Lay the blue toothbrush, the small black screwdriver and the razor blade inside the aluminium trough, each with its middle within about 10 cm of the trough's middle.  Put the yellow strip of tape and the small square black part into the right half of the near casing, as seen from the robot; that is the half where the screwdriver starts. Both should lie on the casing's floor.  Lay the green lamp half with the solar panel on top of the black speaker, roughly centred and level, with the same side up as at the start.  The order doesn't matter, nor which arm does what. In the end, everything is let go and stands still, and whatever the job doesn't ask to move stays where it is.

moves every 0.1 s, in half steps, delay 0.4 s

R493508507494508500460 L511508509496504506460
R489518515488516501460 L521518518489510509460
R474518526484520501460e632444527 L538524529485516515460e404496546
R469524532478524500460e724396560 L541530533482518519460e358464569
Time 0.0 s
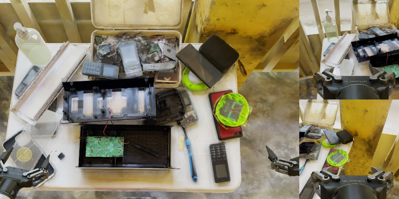C573 R592777309474560576595504530102e592733166 L420776303517561577598499480102e423724158

R460546521466526499460e744402612 L551532534480520518469
R457558517460530499473e708448659 L548536530480520520483
R457564517458534499488e658500685 L544540522478522522495
R459562517456536496500e601550697 L539540517478522522500e380394699
R462560519456536494500e548588697 L525538512478522522500
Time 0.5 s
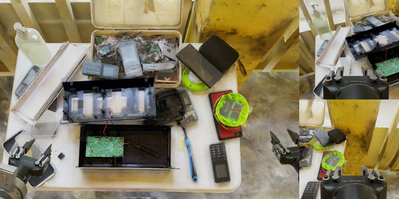C573 R590780317487567573599508511032e609730175 L428782311516573566594508468035e400717175

R466554525458534495500e505606691 L520538506478522522500
R465544535462532495500e473606682 L508534499476516518500e479414663
R462536543470530498500e508538697 L500528494473514516500
R467522541482522501500 L493526489471512514500
R496516528486516495500 L485524485469510512500
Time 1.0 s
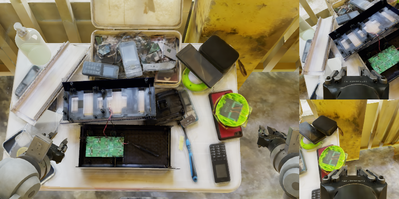C573 R583793321504585552598508480021e631733208 L437792315511587547584517448031e370691218

R501510518490510497500e536434597 L482522476469508510500
R505506512494504496500e518460556 L478518480475508510500e543426592
R501504508 L481514482481506509500e539442569
L483510485485504507500
Re511478515 L487508485488502503500
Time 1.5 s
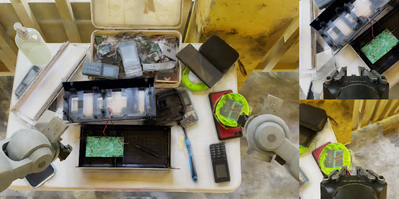C573 R576799327512594533591502460021e636735244 L437799310506598520576509436031e372671251

Re515470519 L489508485490502503500e531464539
R506498500 L491506489492502503500e540454547
R500500500 L489504493494502504500
L489504491494500504500
Re513468519 L493504489494502504500e537468537
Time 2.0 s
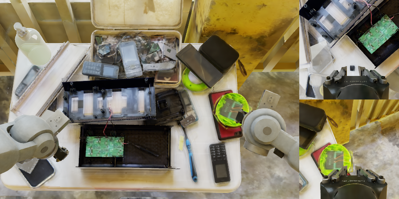C573 R576799328514594532591501459021e638729252 L435802305502600506574503433031e379660265

Re514464521 L495506490494502502500e548458546
R506498502 L490502495
L492502497
Le511492511
Le511492511
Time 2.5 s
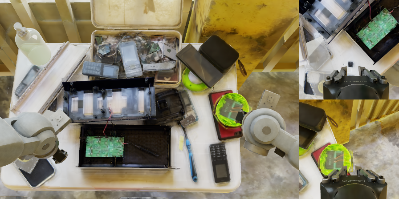C573 R576799328514594532591501459021e639726254 L433803303500600501572500431031e387653274

hold
hold
hold
hold
hold
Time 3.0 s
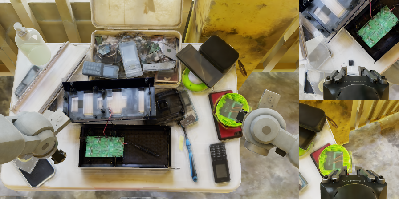C573 R576799328514594532591501459021e640724254 L432803302500600500572500431031e391650277

L500504500
L500510500498502500500
L498512500e541482537
L500508504e551472540
L494508502
L496510500500502502500
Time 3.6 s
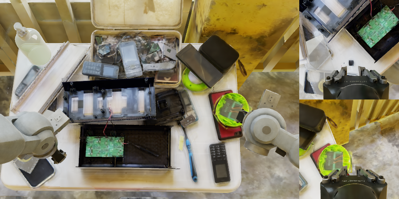C573 R576799328514594532591501459021e640724255 L432804302500600499572500431030e392649278

L498512498e528496524
L500508502e532490525
L496508498
L496512498498502500500
L498514500
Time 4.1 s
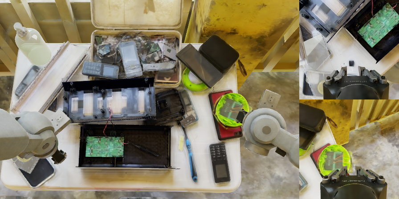C573 R576799328514594532591501459021e640724255 L433806303500600500571500430030e398647284

L498508502e519498516
L502508502502502500500e521498516
L498510500
L496514498500502500500
L496508502
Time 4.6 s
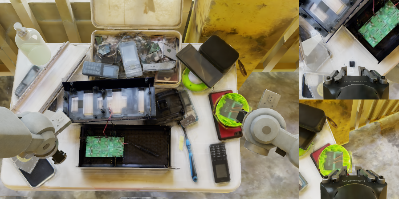C573 R576799328514594532591501459021e640724255 L432809303500600499571500429030e402648288

L498508500
L500512498
L500514500500502500500
L502510504
L502508502
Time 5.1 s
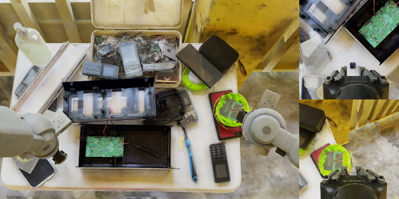C573 R576799328514594532591501459021e640724255 L432811303500600500570500429030e404648290

L502508502
L500508502
L500500500
hold
L500498500
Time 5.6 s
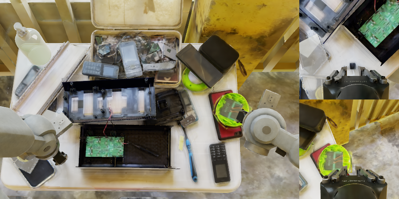C573 R576799328514594532591501459021e640724255 L432813303500600499570500428030e404650291

hold
L500502500
hold
L498502500500500500469
L500502500500500500469
L500502500500500500481
L500500500500500500484
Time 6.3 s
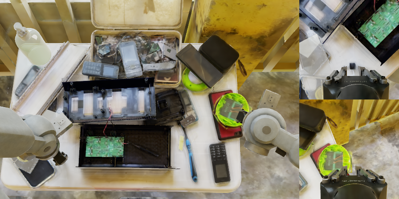C573 R576799328514594532591501459021e640724255 L432813303500600500569500428030e404650291

L500500500500500500484
L500500500500500500484
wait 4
R501520508500504500500 L500484500
R501540516 L500466500
R501546514 L502448498498504500490
R503542510498502500500e495502512 L502438494498508500490
R504528506e499494512 L514438499500522500490
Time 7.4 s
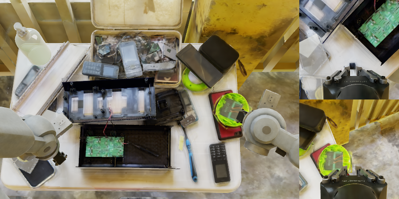C573 R576800329514593533591501458021e640724255 L431812303500600500569500428016e404648290

R502514506 L526446498500534500490
R500508504 L544460502500534500490
R500506502 L558472505498532500490e557470519
R500502502500500500479e505486508 L568482505498532500490e564480529
R498502500500500500479e505482510 L568490507500532500490
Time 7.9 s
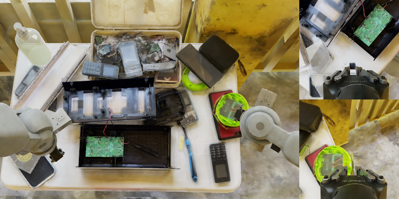C573 R577809332515594532590501457021e638725257 L434798304500600500558500418016e408638286

R502498502500500500489 L568494503500530500490
L568494505498530500490
L568492505498532500490
L567492509500530500490
L567492509500530500490
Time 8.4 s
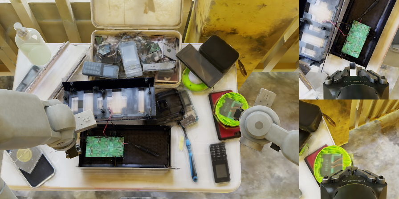C573 R576809332514594531590501456003e639724259 L450794306500600500533500406016e421633290

Re505482510 L567494509500530500490
Re507478513 L565494511500530500490
L565492509500530500490e527510516
L567492511500530500490e519514516
L569494510500530500490
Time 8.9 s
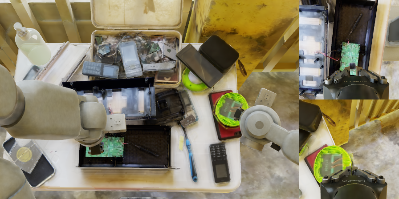C573 R576810332514594531590501456003e639723259 L468792308500600500505500400016e433632295

L569494512500530500490
L567492509500530500490e527514514
Re505480510 L567492511500530500490e517522517
Re505480512 L569494510500530498490
L563508511502534500490
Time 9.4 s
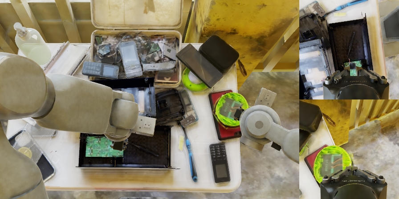C573 R576809332514594531590501457003e639721261 L485790309499600499478499403016e443634299

L557520509500536500490e528538526
L542538505498536500490e507558535
L530550506500532498490
L514556499500528500490
Re503482510 L502550498500524502490e492558525
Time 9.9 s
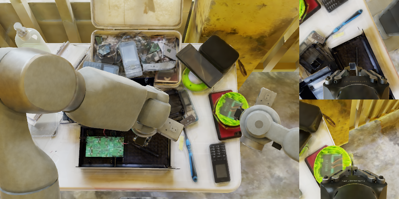C573 R577809332514594532590501456003e640719262 L501792312499600500448500415016e451640304

Re503482510 L496542502500518502490e472562526
L502522498498506500490
L502516500
L502520500e473540512
L500522498e467546511
